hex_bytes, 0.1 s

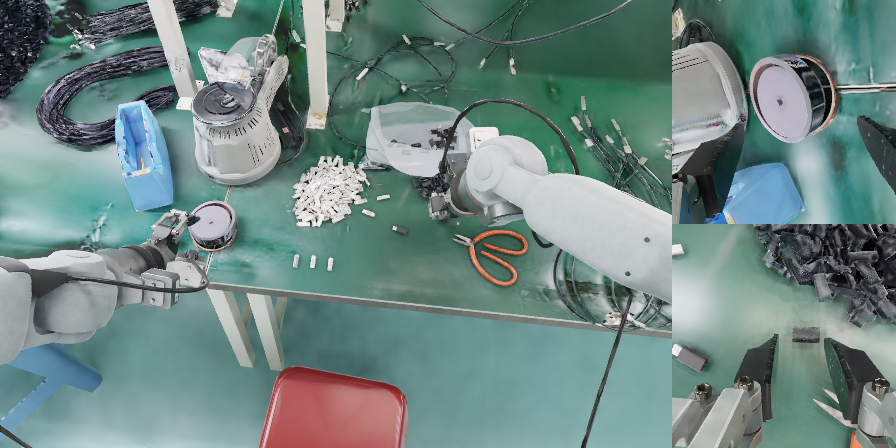R 195 810 549, -5 93 37, 99 1 11, 32. L -236 763 470, 19 69 70, -18 72 -67, 70. Camera 835, 0 84 55, 100 0 0

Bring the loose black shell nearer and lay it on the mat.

807802821800800800AFE8008008008008008004BE
